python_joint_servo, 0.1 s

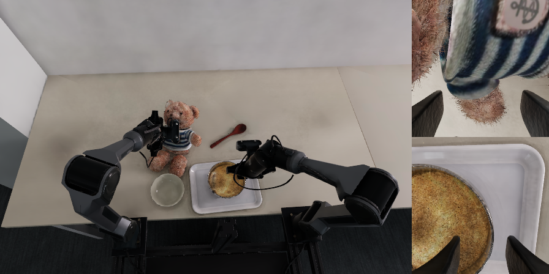R joints 47 81 -40 7 44 37, 166 -109 98, 5 15 -99, 4 -99 -15, 39. L joints -23 96 -48 30 25 47, 347 209 91, 46 5 -89, -89 6 -46, 69. Camera -120 47 945, 46 -3 -89, -4 -100 1
right.servo_j([0.817, 1.413, -0.703, 0.128, 0.774, 0.653])
right.gripper.move(0.039)
left.servo_j([-0.400, 1.682, -0.837, 0.531, 0.443, 0.814])
left.gripper.move(0.069)

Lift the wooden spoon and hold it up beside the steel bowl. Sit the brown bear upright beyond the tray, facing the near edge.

right.servo_j([0.707, 1.437, -0.787, 0.154, 0.815, 0.708])
right.gripper.move(0.040)
left.servo_j([-0.380, 1.743, -0.841, 0.601, 0.384, 0.735])
left.gripper.move(0.070)
